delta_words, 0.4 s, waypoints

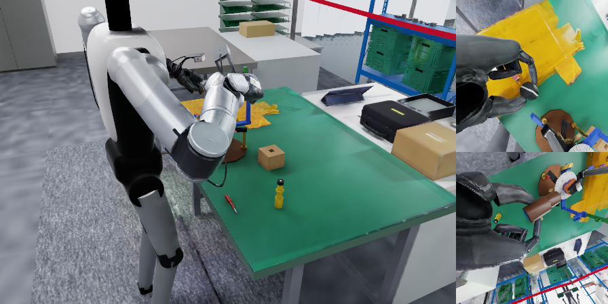R 29 425 1108, -26 71 65, 89 -10 45, 28, tips 70 133 65, 40 134 143, 26 99 68, 2 107 72, -20 113 68. L -122 601 1589, 52 51 -68, -73 -16 -67, 29, tips 51 -125 90, 6 -131 147, -8 -97 68, -29 -99 69, -49 -97 67. Camera 768, 0 51 86, 100 0 0

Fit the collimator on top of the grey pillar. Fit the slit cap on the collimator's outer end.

R left 52 down 15 away 153 tipaway 7 ccw 3 tipleft 9 close 28t500500500i500500500m500500500r500500500 L right 1 up 45 near 57 tipnear 27 ccw 5 tipleft 1 close 29t500500500i500500500l500500500
